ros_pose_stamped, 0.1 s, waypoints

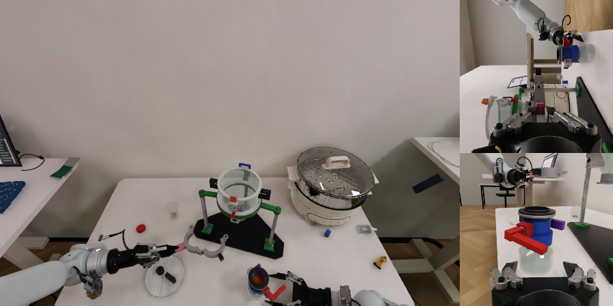R 359 -125 27, 25 93 -26, 97 -26 1, 77. L 415 169 177, 21 -98 1, 1 -1 -100, 14. Camera 100 -9 833, 76 2 -65, 2 -100 -1
right_pose: {position: {x: 0.3594, y: -0.1246, z: 0.0268}, orientation: {x: -0.627, y: -0.485, z: -0.486, w: 0.368}}
right_gripper: {position: 0.0765}
left_pose: {position: {x: 0.4154, y: 0.1695, z: 0.1770}, orientation: {x: -0.071, y: 0.700, z: -0.706, w: 0.076}}
left_gripper: {position: 0.0139}

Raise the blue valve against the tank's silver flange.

right_pose: {position: {x: 0.3435, y: -0.1219, z: 0.0283}, orientation: {x: -0.676, y: -0.413, z: -0.519, w: 0.321}}
right_gripper: {position: 0.0780}
left_pose: {position: {x: 0.4156, y: 0.1696, z: 0.1779}, orientation: {x: -0.071, y: 0.700, z: -0.706, w: 0.076}}
left_gripper: {position: 0.0000}
